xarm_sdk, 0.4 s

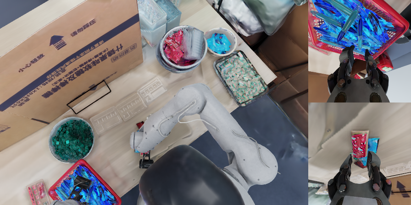R 301 -11 38, 1 0 -100, 61 80 0, 44. L 243 374 140, 0 0 -100, -82 -57 0, 28. Camera 191 10 1306, 20 -15 -97, -59 -80 0
right.set_servo_cartesian([300.6, -11.1, 37.8, 180.0, 0.4, 142.7])
right.set_gripper_position(312)
left.set_servo_cartesian([242.9, 374.2, 139.8, 180.0, -0.2, -55.1])
left.set_gripper_position(198)

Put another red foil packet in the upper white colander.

right.set_servo_cartesian([300.4, -10.6, 29.4, 180.0, 0.4, 142.8])
right.set_gripper_position(321)
left.set_servo_cartesian([242.8, 374.3, 139.7, 179.9, -0.3, -55.1])
left.set_gripper_position(203)
